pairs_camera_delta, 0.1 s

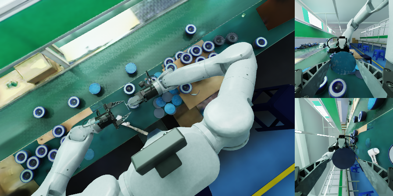R -89 35 748, -84 54 -5, 4 16 99, 77. L -106 48 746, 84 -53 11, 54 83 -15, 65. Camera 908, -1 -17 -99

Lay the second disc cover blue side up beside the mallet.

R: position x=+25 y=-12 z=+5 rotation rx=+1.7 ry=+7.6 rz=+1.8 grip=-1 | L: position x=-24 y=+15 z=-1 rotation rx=-2.6 ry=-6.4 rz=+2.2 grip=-7
